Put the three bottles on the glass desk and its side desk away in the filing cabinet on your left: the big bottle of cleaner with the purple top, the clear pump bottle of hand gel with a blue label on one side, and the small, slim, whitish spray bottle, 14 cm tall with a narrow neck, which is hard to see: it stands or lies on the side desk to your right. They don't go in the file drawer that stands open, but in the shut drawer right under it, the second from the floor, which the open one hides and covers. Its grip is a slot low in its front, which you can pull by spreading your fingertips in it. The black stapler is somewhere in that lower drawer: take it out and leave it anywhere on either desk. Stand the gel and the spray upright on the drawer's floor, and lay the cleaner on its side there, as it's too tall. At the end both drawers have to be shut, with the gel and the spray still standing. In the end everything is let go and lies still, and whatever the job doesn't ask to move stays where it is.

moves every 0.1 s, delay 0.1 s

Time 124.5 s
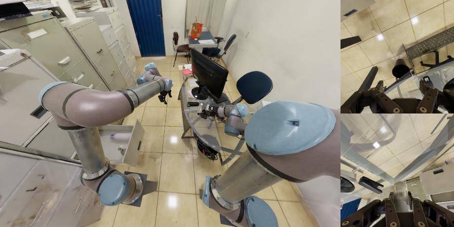C554 R553667374439564546440500420036 L494654396538590479546502589087

L631474460501512500500
L606479465501509500500
L609478458501510500500
L600479456501509500500
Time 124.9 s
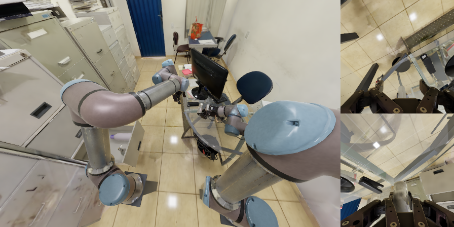C554 R553667374439564546440500420036 L523649389536590477553501585087

L590481456501508500500
L572485463500507500500
L548490474500504500500
L528495484
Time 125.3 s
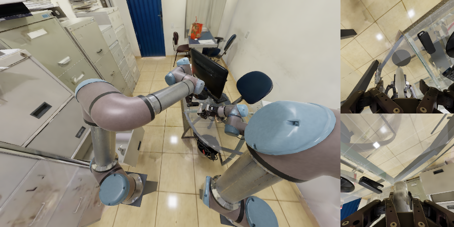C554 R553667374439564546440500420036 L544644380534591475559500581087

L515498492
L507499496
L504500498
hold
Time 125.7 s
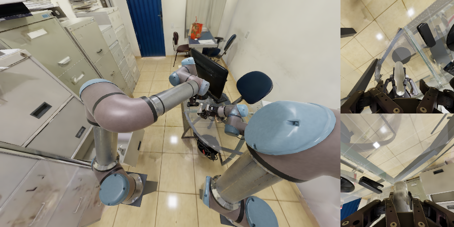C554 R553667374439564546440500420036 L549643377534591475560500580087

hold
hold
hold
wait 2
L500503499500500500483
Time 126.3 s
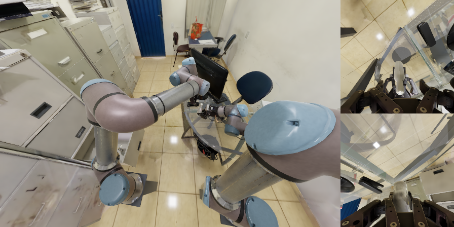C554 R553667374439564546440500420036 L550643377534591474560500580087

L502507497500500500483
L503511495500500500483
L505515493
L504513494
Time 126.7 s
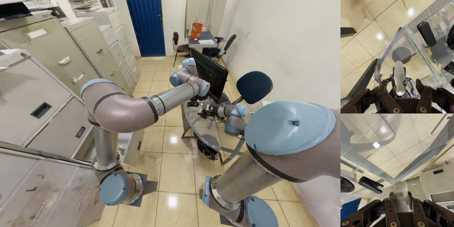C554 R553667374439564546440500420036 L550644376534591474560500580071

L504514495
L504514495
L504513496
L504513496
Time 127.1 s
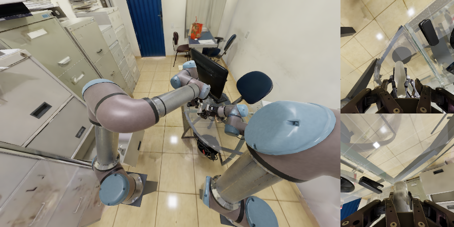C554 R553667374439564546440500420036 L551647375534591474560500580070

L504512496
L504512496
L504511497
L503510497
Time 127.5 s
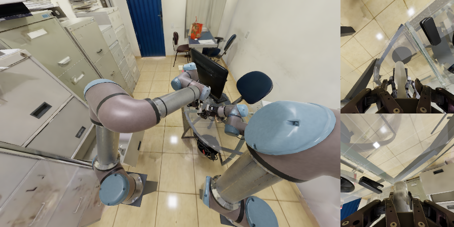C554 R553667374439564546440500420036 L552650374534591474560500580070

L503509497
L503509497
L503508497
L502508498
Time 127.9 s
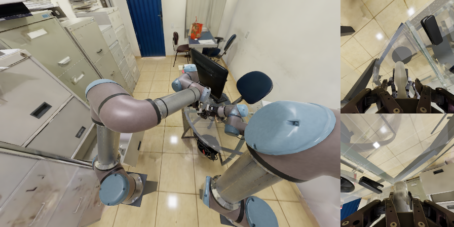C554 R553667374439564546440500420036 L553652373534591474560500580070

L502507498
L502507498
L502506498
L501506498
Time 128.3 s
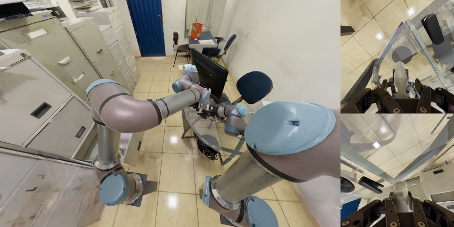C554 R553667374439564546440500420036 L554653373534591474560500580070

L501505498
L501505498
L501505499
L501504499
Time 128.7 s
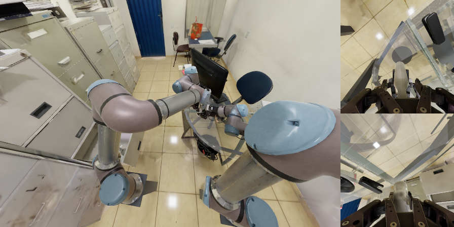C554 R553667374439564546440500420036 L554654373534591474560500580070

L501504499
L501504499
L501504498
L501504498
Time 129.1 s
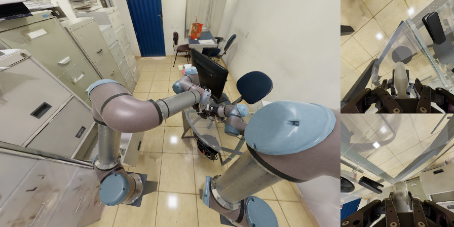C554 R553667374439564546440500420036 L554655373534591474560500580070

L501504498
L501504499
L501504499
L500503499500500500460
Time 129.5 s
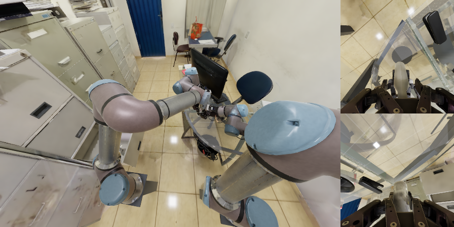C554 R553667374439564546440500420036 L555656372534591474560500580070

L500503499500500500460
L500502499500500500460
hold
L500501500500500500460
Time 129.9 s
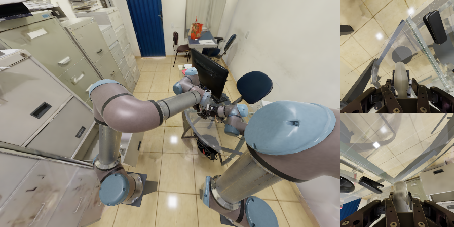C554 R553667374439564546440500420036 L555656372534591474560500580047

L500501500500500500460
L500500500500500500463
L500500500500500500463
L500500500500500500463
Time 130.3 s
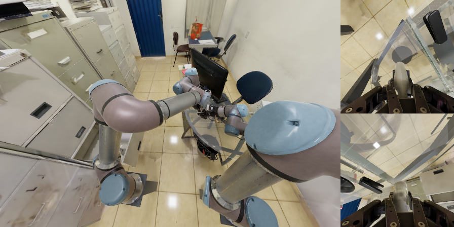C554 R553667374439564546440500420036 L555657372534591474560500580036

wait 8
R499500500500500500533
R499500500500500500533
R499500500500500500533
R499500500500500500533
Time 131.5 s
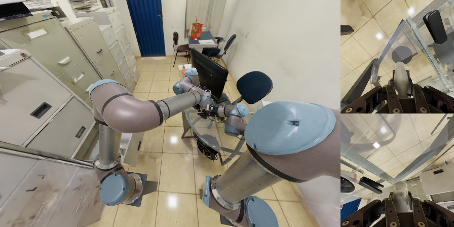C554 R553667374439564546440500420037 L555657372534591474560500580036

R499500500500500500532
R500501500500500500516
hold
hold
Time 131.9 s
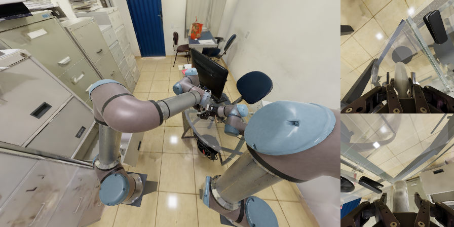C554 R553667374439564546440500420069 L555657372534591474560500580036

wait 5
R503497498
R505495496
R511487492
R516479488
R525466481
R532456476
